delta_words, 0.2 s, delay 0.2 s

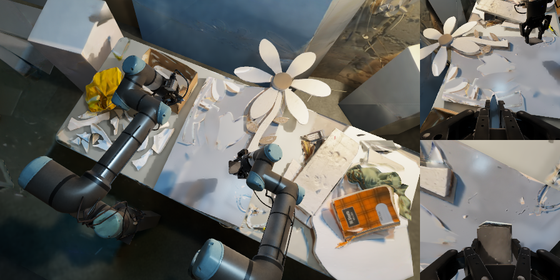R 136 1337 208, -41 91 -6, -2 -7 -100, 63. L -135 1159 494, 46 89 -6, -28 9 -95, 17. Camera 1481, 1 97 25, 100 -1 0

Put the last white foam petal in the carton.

R right 46 down 49 near 11 tipaway 2 cw 1 tipright 24 close 40 L left 52 down 66 away 146 tipaway 5 cw 7 tipleft 23 close 17
